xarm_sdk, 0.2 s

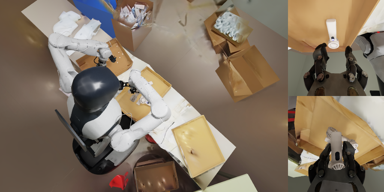R 303 27 152, -13 5 -99, 77 64 -7, 37. L 237 369 116, -35 6 -93, -16 -99 0, 55. Camera 72 -350 1423, 20 21 -96, 73 -68 0
right.set_servo_cartesian([303.0, 26.6, 152.2, -176.1, -7.0, 129.2])
right.set_gripper_position(260)
left.set_servo_cartesian([236.8, 369.4, 115.7, 179.9, 20.8, -9.5])
left.set_gripper_position(391)

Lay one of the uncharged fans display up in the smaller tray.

right.set_servo_cartesian([304.6, 14.5, 151.5, -177.1, -7.1, 126.2])
right.set_gripper_position(117)
left.set_servo_cartesian([239.1, 358.1, 115.6, 179.4, 19.5, -10.9])
left.set_gripper_position(393)
